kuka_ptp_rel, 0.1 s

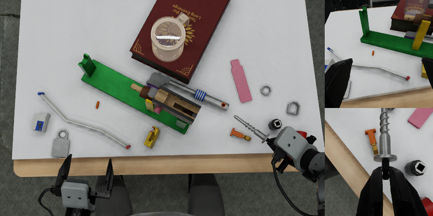R joints 18 -52 -6 5 13 6 55, 191 -276 78, 43 47 -77, 76 -65 3, 8. L joints 57 21 -11 -45 -5 -1 1, 162 144 156, 93 -15 -32, -16 -99 -1, 82. Camera 125 -11 952, 18 -1 -98, -4 -100 0

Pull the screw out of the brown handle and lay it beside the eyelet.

R: PTP_REL {A1 -2.17, A2 0.89, A3 1.02, A4 4.76, A5 -1.29, A6 -1.85, A7 0.10}
R: GRIP(0.0)
